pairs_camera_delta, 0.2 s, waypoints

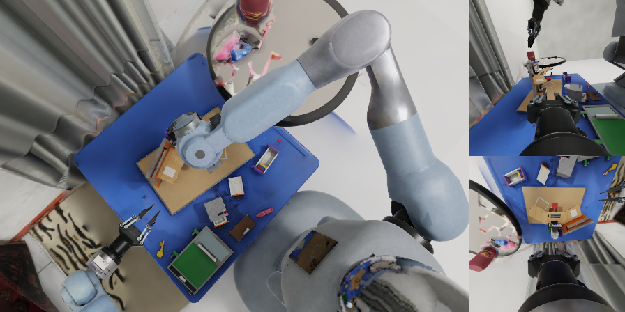R -153 -99 1025, -29 -26 92, -80 59 -9, 18. L -244 165 1144, 59 -66 46, 74 67 1, 24. Camera 1304, 0 -15 -99

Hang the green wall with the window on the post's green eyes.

R: position x=-1 y=+0 z=-1 rotation rx=+0.0 ry=-0.1 rz=+0.1 grip=-1 | L: position x=+35 y=+40 z=-21 rotation rx=-1.5 ry=-5.1 rz=+15.5 grip=+1
